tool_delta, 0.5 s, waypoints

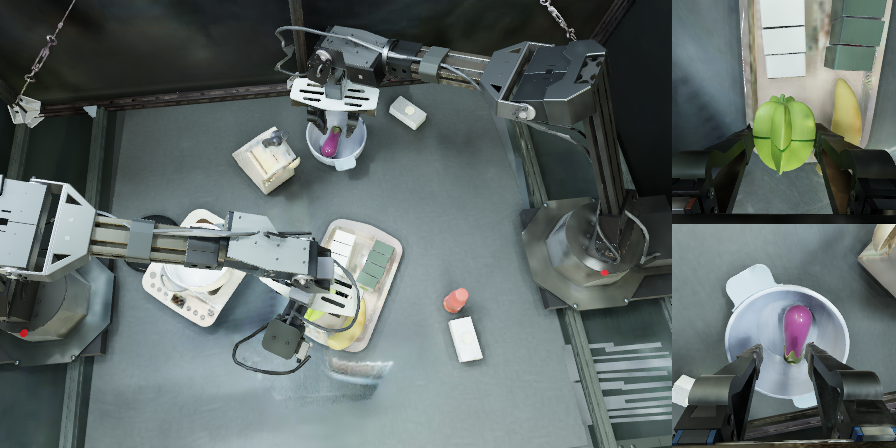R -9 778 499, 3 100 -1, -98 4 21, 36. L -39 776 180, 2 100 1, 93 -1 -38, 45. Camera 849, -1 93 37, 100 1 0

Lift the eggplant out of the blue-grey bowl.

R484512508495500512499 L501499500501499499455
